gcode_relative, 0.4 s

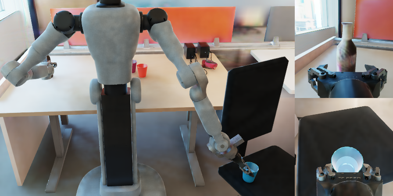R -313 -687 -161, 9 -66 -75, -99 -13 0, 75. L 506 505 123, 94 25 -25, 26 -97 0, 102. Camera -1460 -90 919, 87 -5 -48, -6 -100 0

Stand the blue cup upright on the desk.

T1 G91 G1 X7.2 Y15.9 Z30.6 A0.1 B-0.2 C3.4 S33.1
